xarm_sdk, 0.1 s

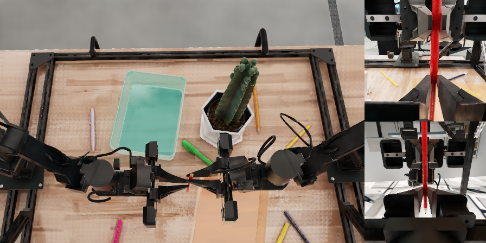R -95 -6 253, 1 100 -1, -100 1 1, 7. L -95 10 200, -2 -100 -4, -100 2 0, 6. Camera -269 21 980, 39 -1 -92, -2 -100 0
right.set_servo_cartesian([-95.0, -5.7, 253.0, 130.1, 88.9, -140.3])
right.set_gripper_position(70)
left.set_servo_cartesian([-95.1, 10.5, 199.9, -178.8, -87.7, -92.3])
left.set_gripper_position(66)

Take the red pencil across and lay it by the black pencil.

right.set_servo_cartesian([-95.0, -5.7, 253.1, 132.7, 88.9, -137.8])
right.set_gripper_position(0)
left.set_servo_cartesian([-94.0, 10.5, 202.5, -190.4, -88.1, -80.6])
left.set_gripper_position(0)
